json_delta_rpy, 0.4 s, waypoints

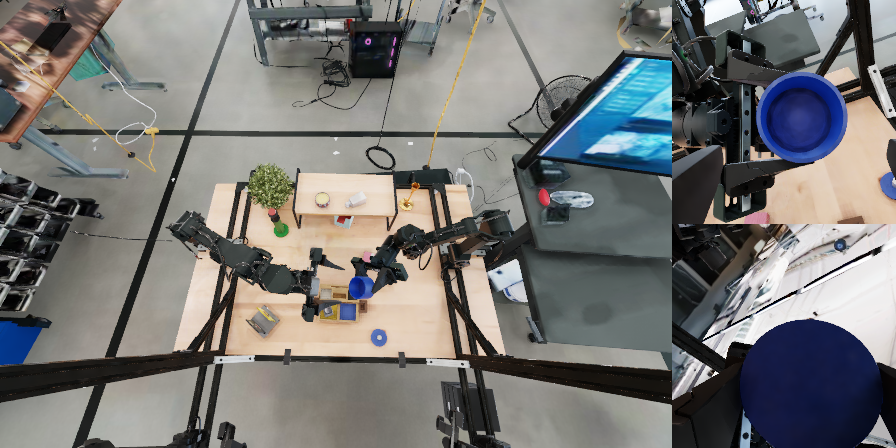R -167 -66 327, -81 55 22, -30 -70 65, 60. L -170 7 365, 0 -94 -35, -95 11 -30, 78. Camera -302 11 1037, 42 1 -91, 1 -100 0

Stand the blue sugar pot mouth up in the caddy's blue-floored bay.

{"right": {"position": {"x": 0.0, "y": 0.0, "z": -0.4}, "grip": 0.61}, "left": {"position": {"x": -1.8, "y": -46.1, "z": -14.9}, "rotation": {"roll": 0.4, "pitch": 0.3, "yaw": 0.5}, "grip": 0.99}}
